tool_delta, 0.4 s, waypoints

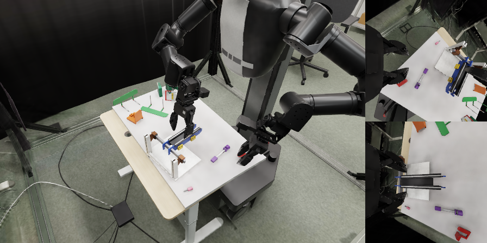R -15 813 749, -17 97 -18, 69 -1 -72, 69. L 247 843 628, -40 91 8, 24 2 97, 42. Camera 964, 0 70 72, 100 0 0

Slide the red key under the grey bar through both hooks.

R499499500500500500501 L436573535522506449501
